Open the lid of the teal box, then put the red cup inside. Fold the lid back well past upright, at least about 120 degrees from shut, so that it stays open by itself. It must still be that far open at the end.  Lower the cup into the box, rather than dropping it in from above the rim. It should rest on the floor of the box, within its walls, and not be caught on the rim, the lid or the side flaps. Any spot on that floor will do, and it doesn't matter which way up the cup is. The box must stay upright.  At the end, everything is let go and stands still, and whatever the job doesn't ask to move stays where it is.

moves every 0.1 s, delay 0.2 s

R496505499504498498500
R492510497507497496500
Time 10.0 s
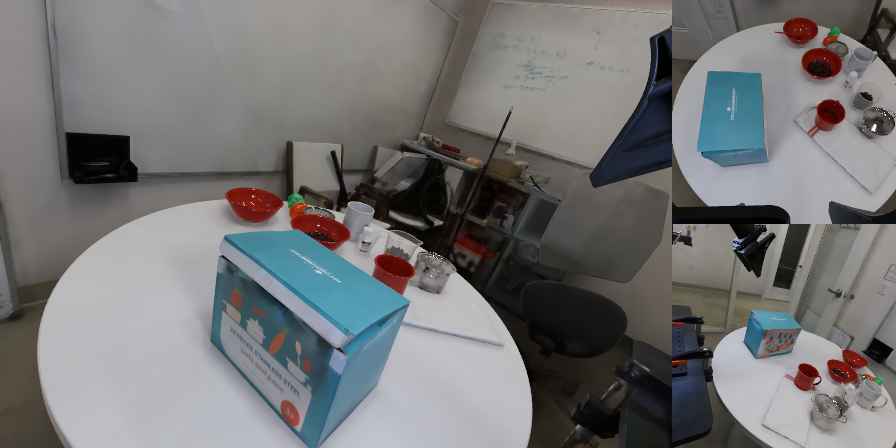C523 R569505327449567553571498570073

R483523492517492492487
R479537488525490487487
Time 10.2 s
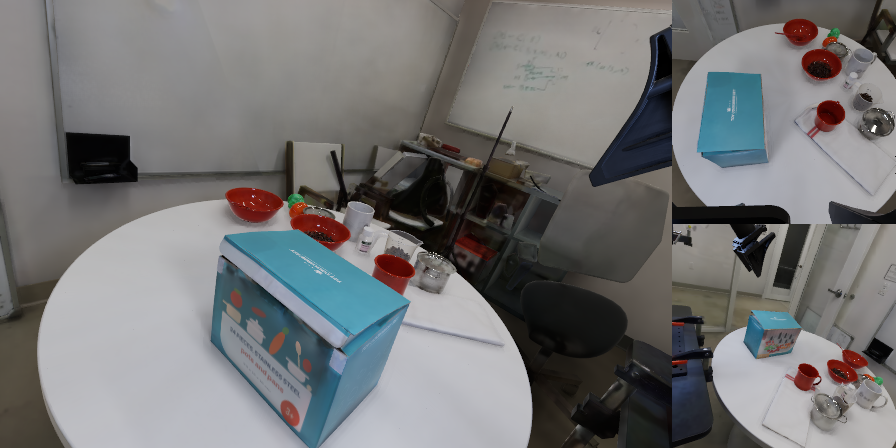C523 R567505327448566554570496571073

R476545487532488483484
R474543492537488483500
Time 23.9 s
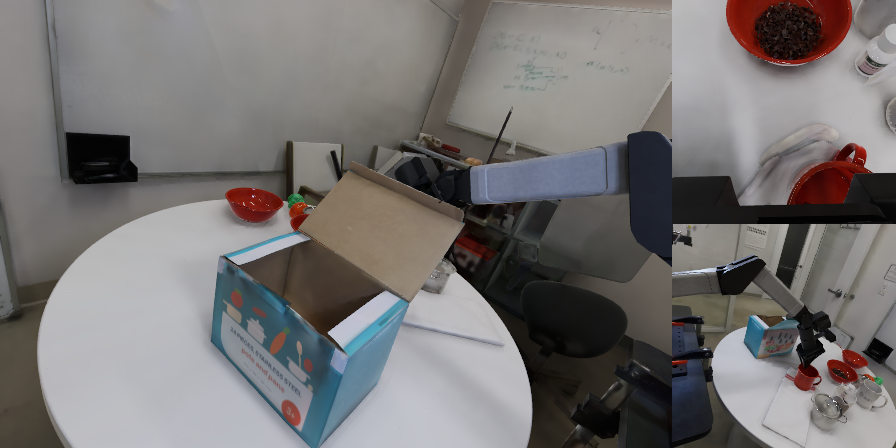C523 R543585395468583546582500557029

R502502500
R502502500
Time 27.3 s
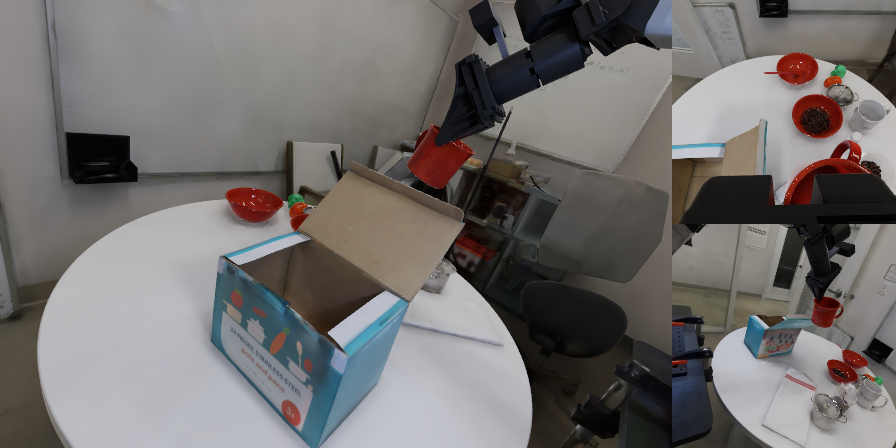C523 R545506381436562546560503580003

R462473413501475498496
R460496414499475495496
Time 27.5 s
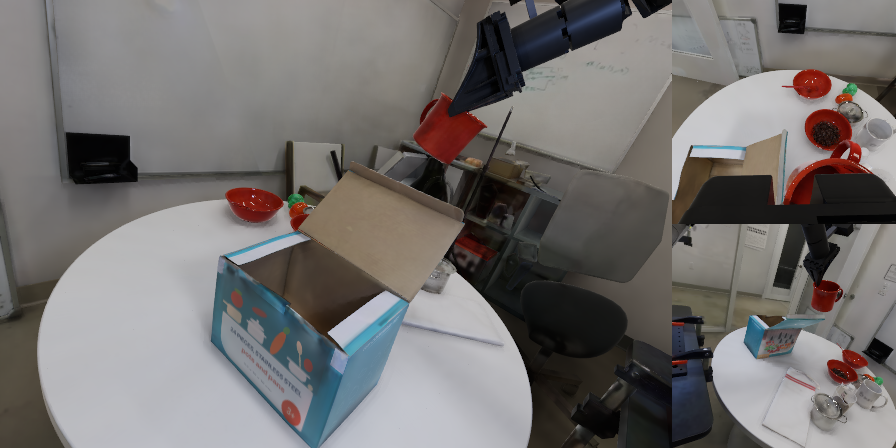C523 R541497371430559540552503586003

R464522426498478490496
R467537438498481487496
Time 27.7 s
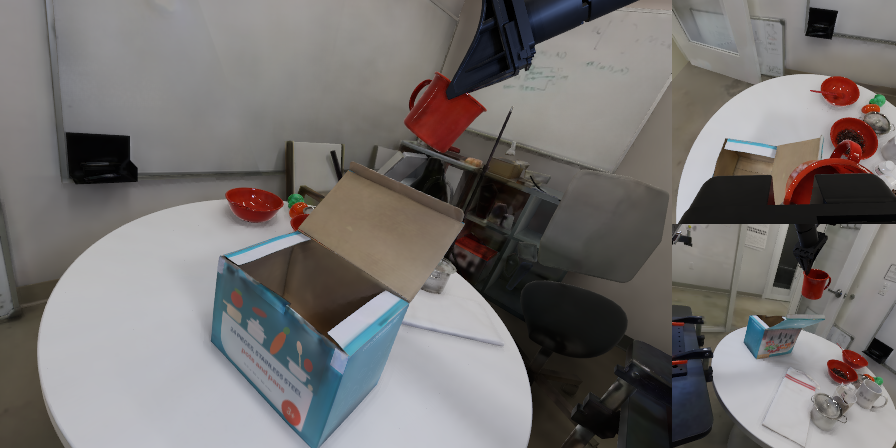C523 R532495357426561530539503592003

R469546452499484486496
R468555465501486485496
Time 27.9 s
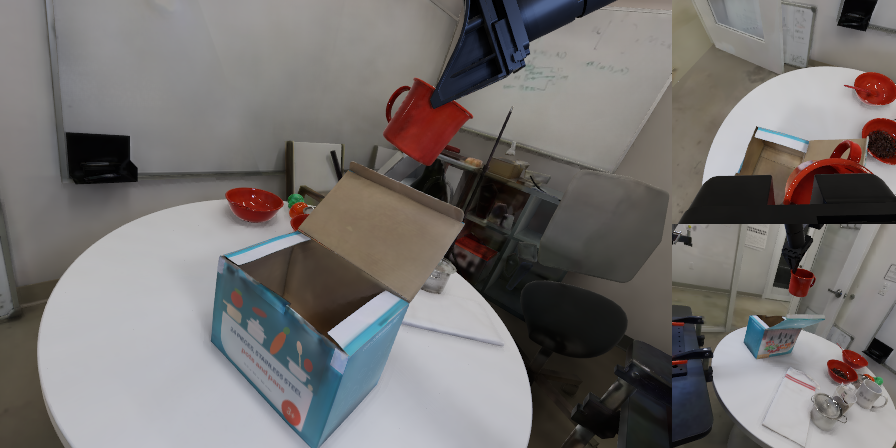C523 R526502345428567518528505596003

R469568478501489485496
R470574487501491485496
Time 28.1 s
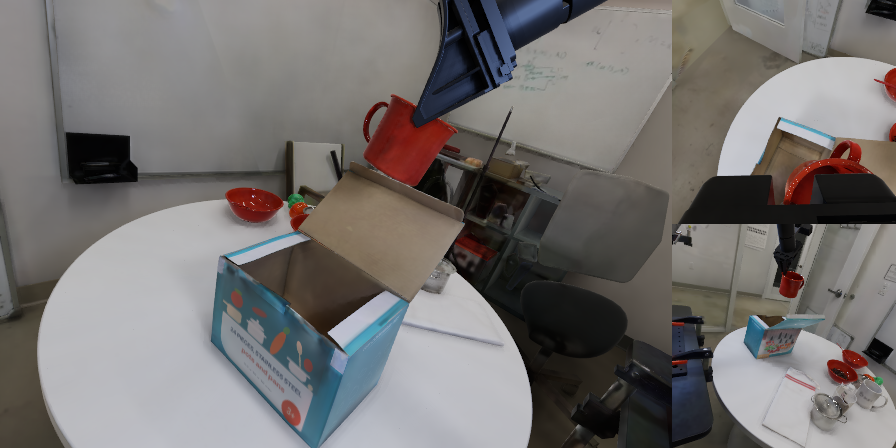C523 R519508338430571511520504598003

R475563497503494489496
R477548505505496494496
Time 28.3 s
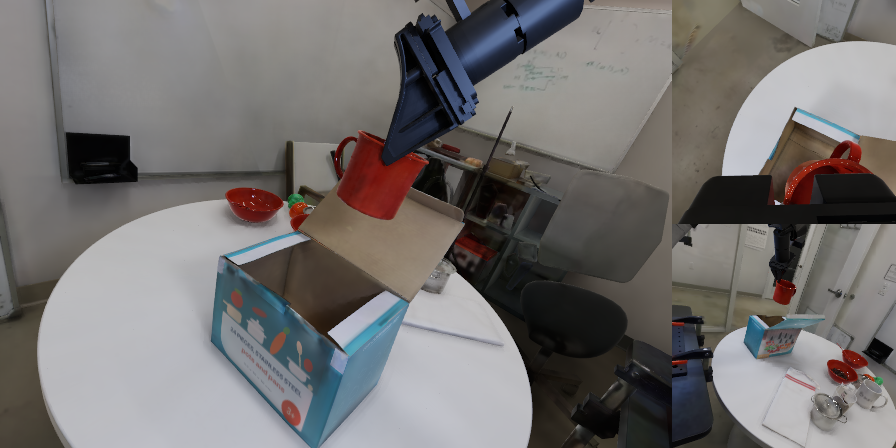C523 R514523333438578505515506599003

R480521511507497500496
R481502514508498504496
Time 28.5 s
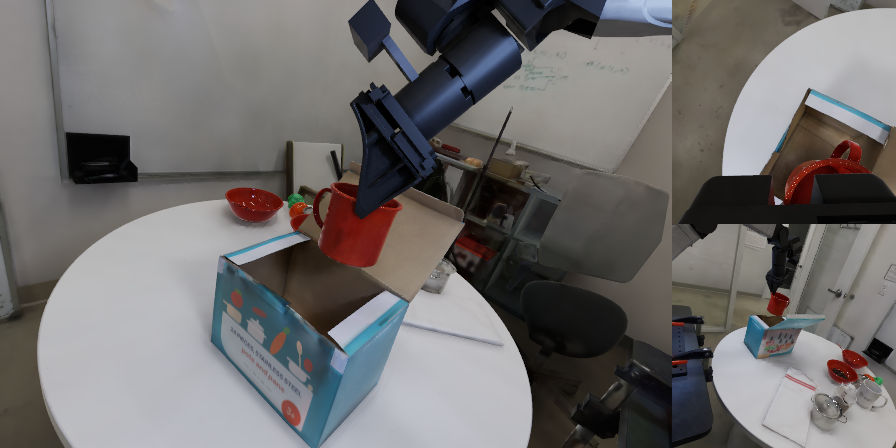C523 R512536331445584501514508599003

R483488514509498506496
R485484511508498507496
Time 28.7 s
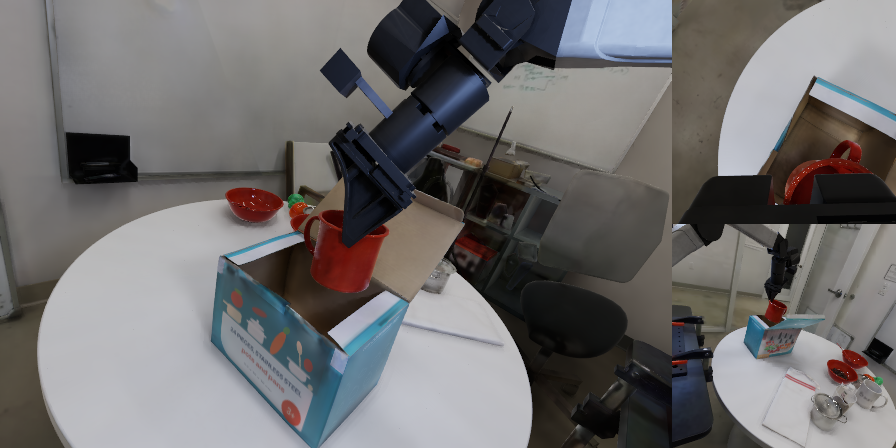C523 R511541332447585501513508599003

R489485508507498506496
R491487507506498505496
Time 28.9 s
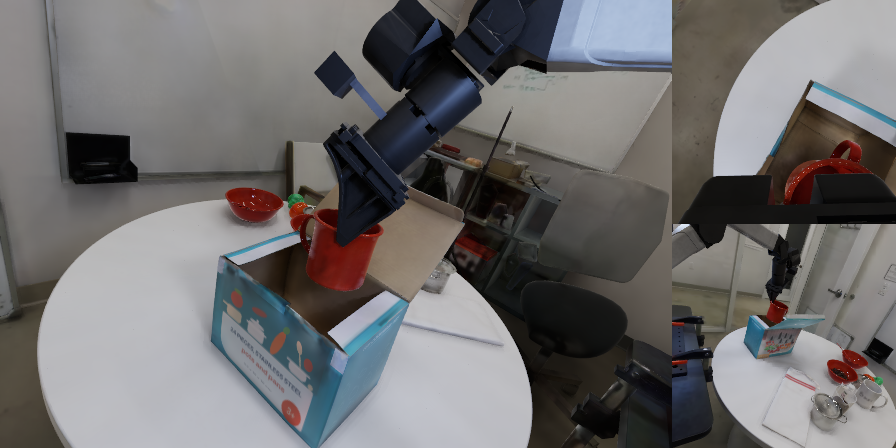C523 R510540333445584502513506599003

R492488506506498504496
R493488505506498504496
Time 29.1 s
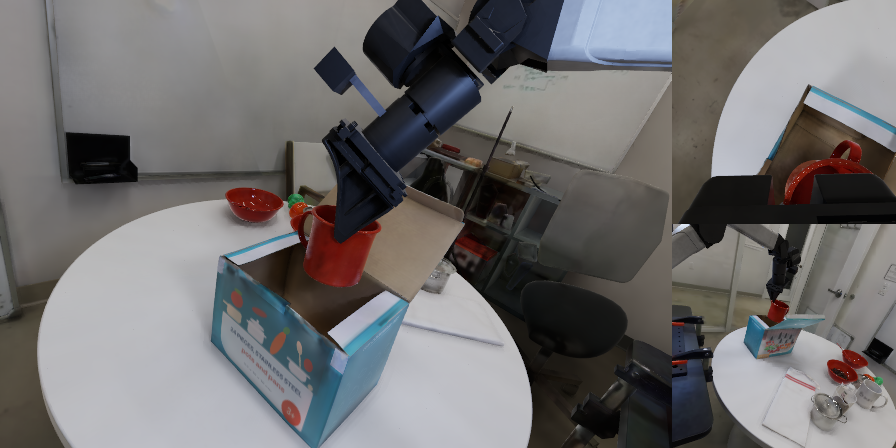C523 R509540334445583503513506599003

R493489505505499503496
R495490503504499503496
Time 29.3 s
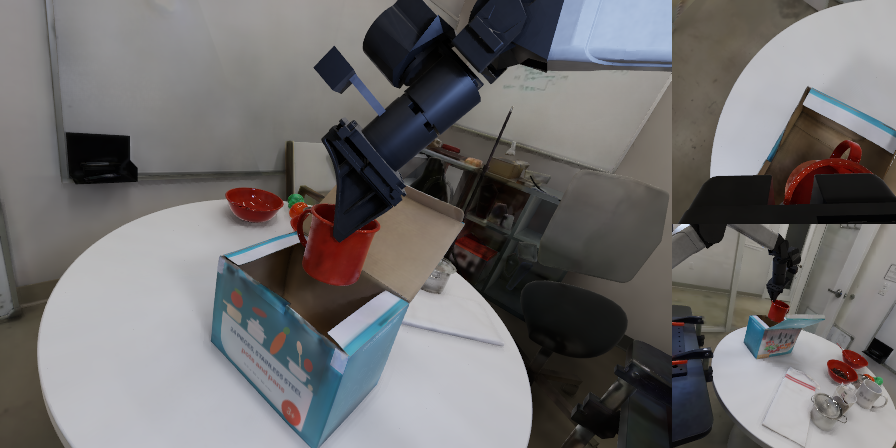C523 R509540334444583504513504599003

R497491501503499502496
R498492501
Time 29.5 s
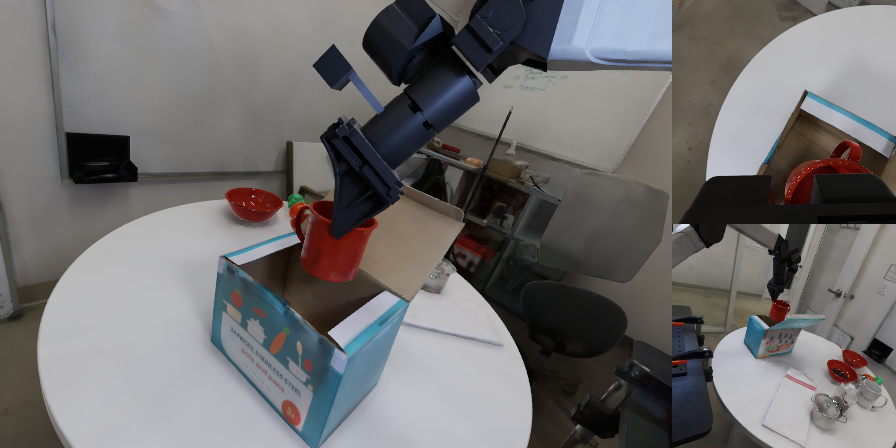C523 R508539335443582505512502599003

R500493500
R500493500
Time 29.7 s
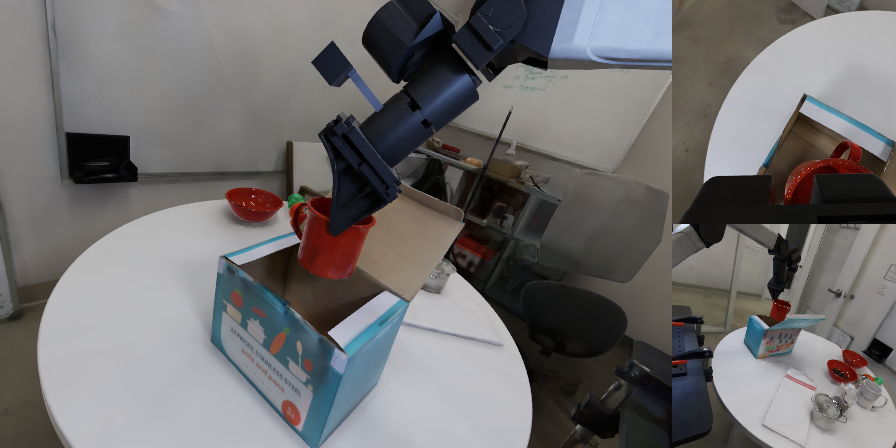C523 R507539335443582506511501599003

R500494500
R500494500
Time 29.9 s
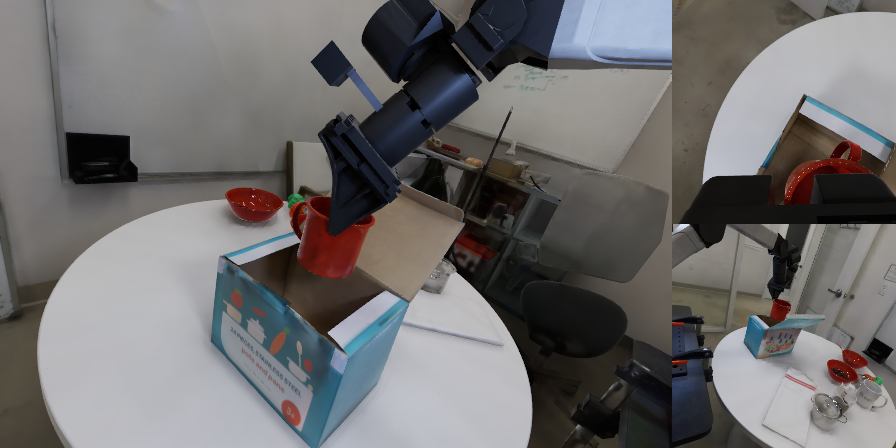C523 R507539335443582506511501599003

R501495499
R501495499
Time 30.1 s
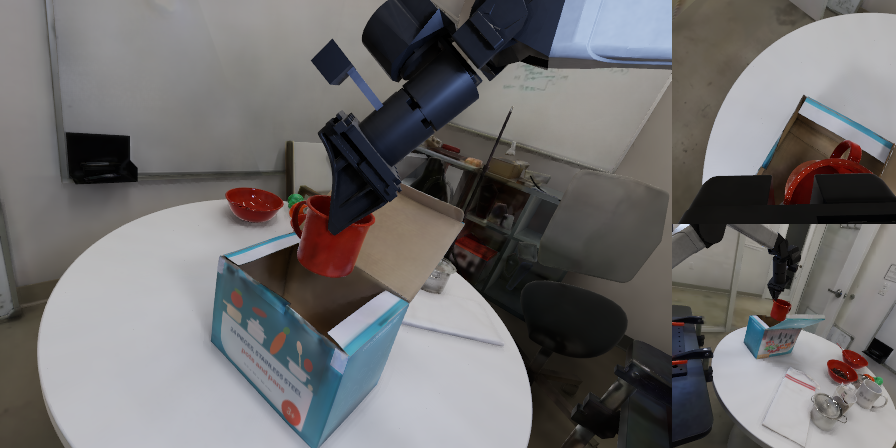C523 R507539335443582506511501599003

R501496499
R501497499
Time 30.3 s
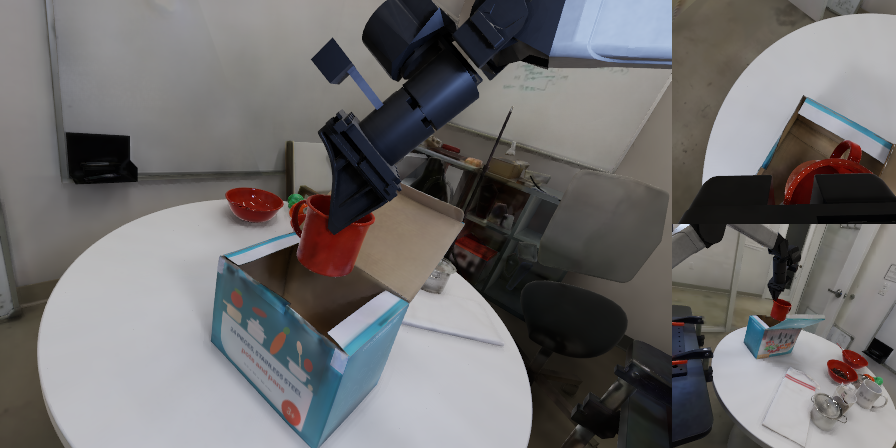C523 R507538335442582506511501599003

R501499499
hold
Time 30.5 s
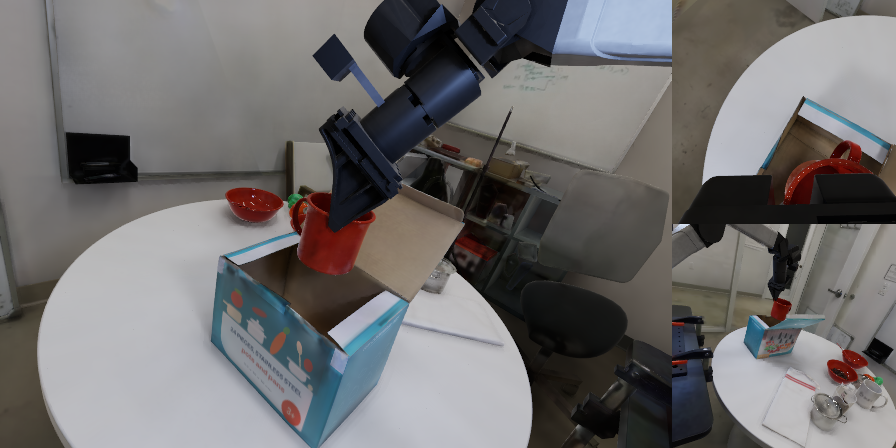C523 R507537335442581506511500599003

R501501499
R501501499
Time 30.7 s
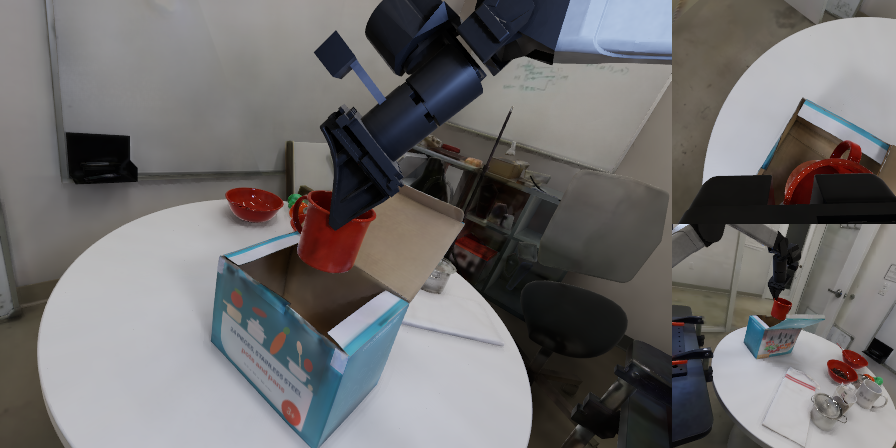C523 R507537335442581506511500599003

R501501499
hold
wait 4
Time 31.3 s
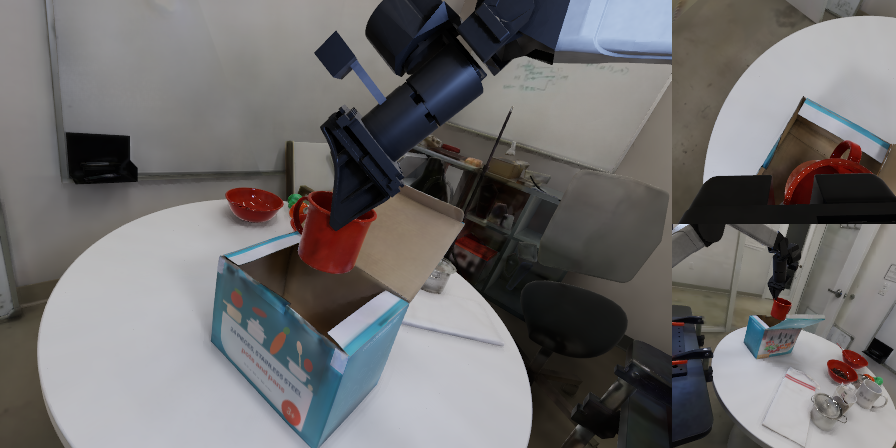C523 R507537335442581506511500599003

R500509500
R500517500
R499536499499500498496
R499553499499500497496
R497565500
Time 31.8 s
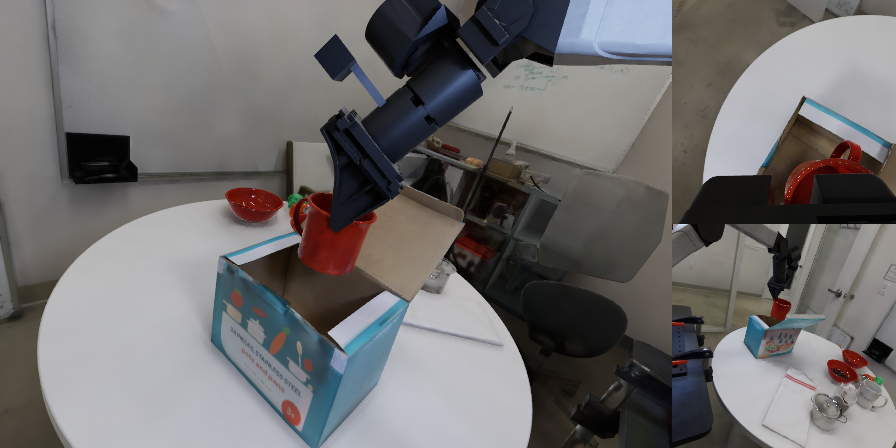C523 R508540335443582506511501599003

R496573501
R492577508
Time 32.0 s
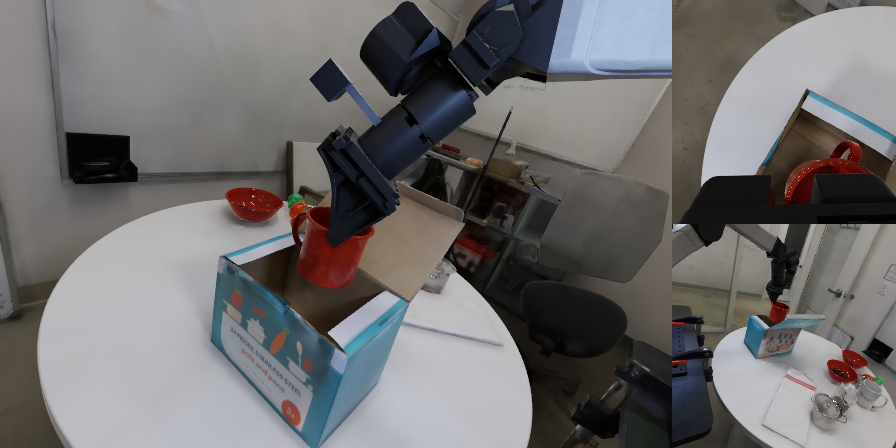C523 R508546334444583505511501599003

R487579515
R483575522
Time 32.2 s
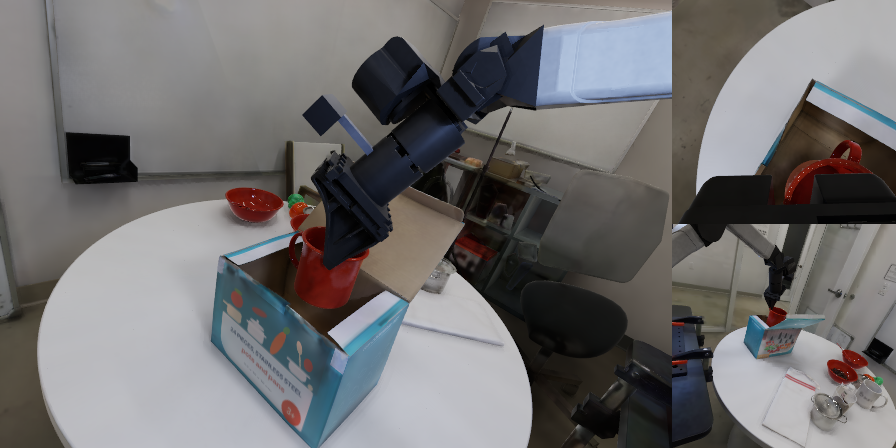C523 R508554334444583505511501599003

R483569526
R485556524
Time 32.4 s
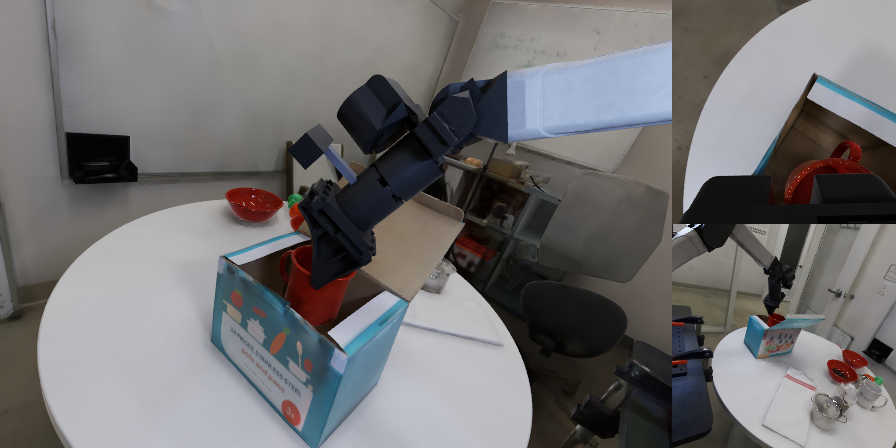C523 R505564335445583505511502599003

R489546521
R497539515
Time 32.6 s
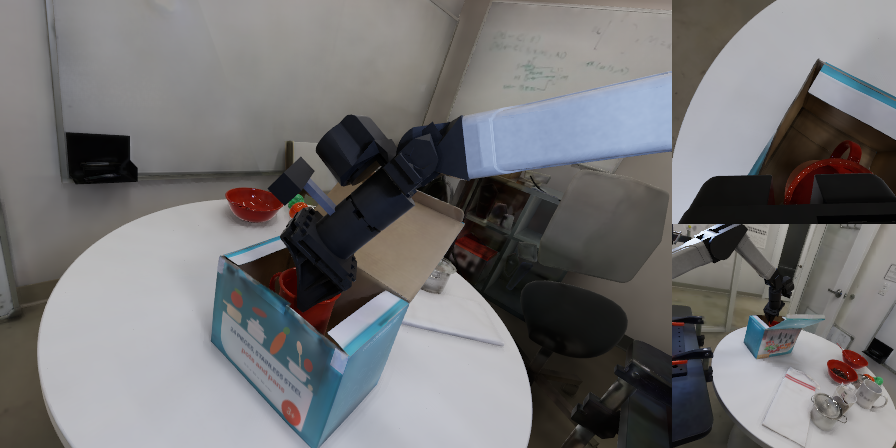C523 R502573338445584504511502599003

R500539511
R502534507
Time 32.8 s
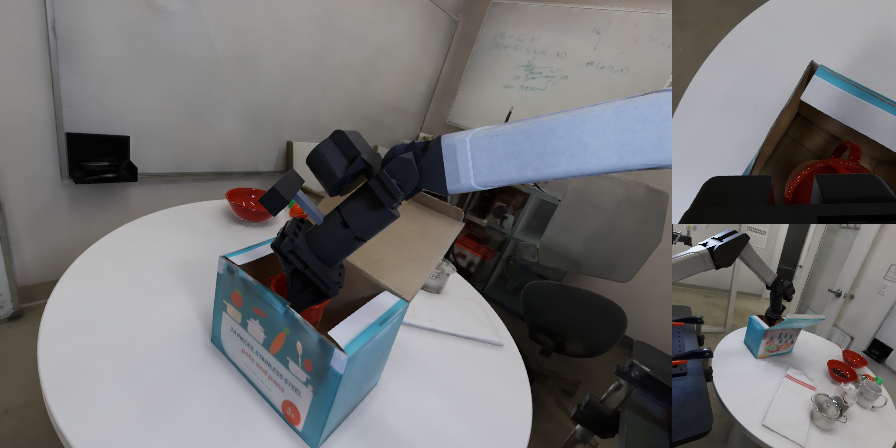C523 R500575340444583505511501599003

R503530505
R504526505
